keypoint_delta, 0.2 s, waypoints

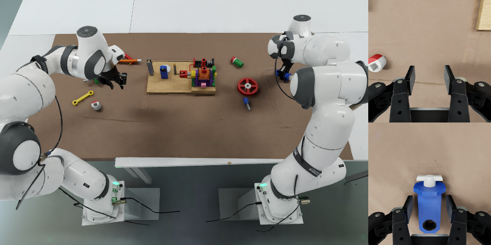R 526 1030 758, 14 98 -12, -63 0 -78, 54. L -339 908 611, 1 100 1, 100 -1 -2, 45. Camera 1049, -2 91 42, 100 2 0

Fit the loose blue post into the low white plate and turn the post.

R502499498497500502499500501 L500500500495500500504500500
